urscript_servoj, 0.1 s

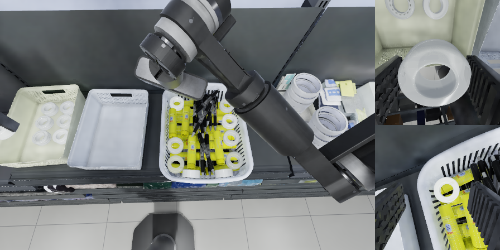R joints -44 79 43 -101 18 102 70, 572 -155 163, 53 0 -85, -30 -93 -19, 52. L joints -128 -71 139 -113 -60 110 -74, 448 250 173, -13 -24 -96, 9 -97 23, 49. Camera 256 -177 554, 45 -3 -89, -3 -100 2
servoj([-0.7612, 1.3774, 0.7543, -1.7561, 0.3205, 1.7875, 1.2206]) # right
rq_move(89) # right
servoj([-2.2322, -1.2431, 2.4282, -1.9771, -1.0392, 1.9118, -1.2847]) # left
rq_move(100) # left

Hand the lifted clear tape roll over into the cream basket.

servoj([-0.7453, 1.3553, 0.6148, -1.7380, 0.2045, 1.7318, 1.1473]) # right
rq_move(92) # right
servoj([-2.2480, -1.2491, 2.5545, -1.9279, -0.9612, 1.9858, -1.3193]) # left
rq_move(137) # left
